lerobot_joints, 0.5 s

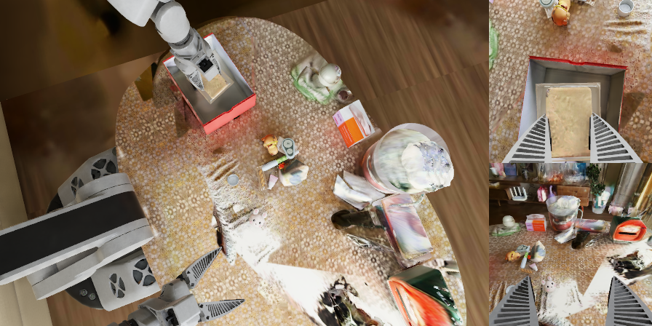R joints -107 1 11 -163 4 -56 7, 345 -280 308, 77 -2 -63, -1 -100 2, 119. L joints -42 49 130 -92 -50 34 -22, 529 255 163, 17 -11 -98, -95 -27 -14, 60. Camera 432 -170 1118, 8 14 -99, 90 -44 1
{"right_j1.pos": -107.1, "right_j2.pos": 0.9, "right_j3.pos": 11.1, "right_j4.pos": -163.5, "right_j5.pos": 3.5, "right_j6.pos": -55.5, "right_j7.pos": 6.6, "right_grip.pos": 99, "left_j1.pos": -41.6, "left_j2.pos": 48.9, "left_j3.pos": 129.8, "left_j4.pos": -92.2, "left_j5.pos": -50.5, "left_j6.pos": 34.2, "left_j7.pos": -21.9, "left_grip.pos": 50}

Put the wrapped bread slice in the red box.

{"right_j1.pos": -107.1, "right_j2.pos": 0.9, "right_j3.pos": 11.1, "right_j4.pos": -163.5, "right_j5.pos": 3.5, "right_j6.pos": -55.5, "right_j7.pos": 6.6, "right_grip.pos": 99, "left_j1.pos": -33.7, "left_j2.pos": 40.9, "left_j3.pos": 128.4, "left_j4.pos": -76.3, "left_j5.pos": -50.3, "left_j6.pos": 28.5, "left_j7.pos": -26.9, "left_grip.pos": 49}
